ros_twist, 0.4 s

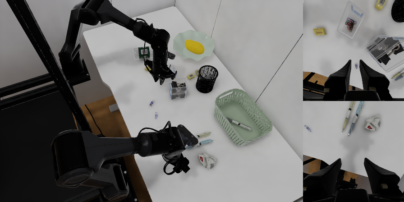R 206 -296 108, 14 10 -99, 31 -95 -5, 64. L 317 46 86, -1 -4 -100, 51 -86 3, 21. Camera 38 -514 883, 21 50 -84, 92 -40 -1

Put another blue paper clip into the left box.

right_twist: {linear: {x: 0.000, y: 0.000, z: 0.000}, angular: {x: 0.00, y: 0.00, z: 0.00}}
right_gripper: {position: 0.064}
left_twist: {linear: {x: -0.058, y: -0.085, z: -0.013}, angular: {x: -0.04, y: 0.07, z: 0.42}}
left_gripper: {position: 0.022}
